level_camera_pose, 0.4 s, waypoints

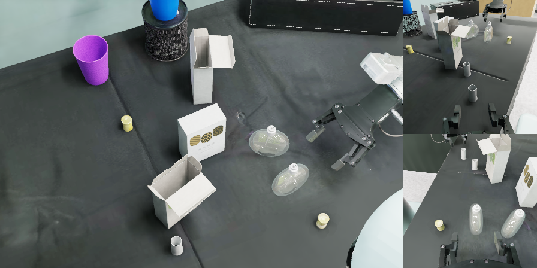R 205 883 526, -73 50 -46, -53 1 85, 57. L -111 917 259, 54 34 77, 82 0 -58, 46. Camera 961, 0 85 53, 100 0 0
R551721381427550454447501585057 L472729315554534577582500442046

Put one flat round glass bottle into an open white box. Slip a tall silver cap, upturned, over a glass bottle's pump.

R551721381427550454447501585056 L473730316554534577582500442045
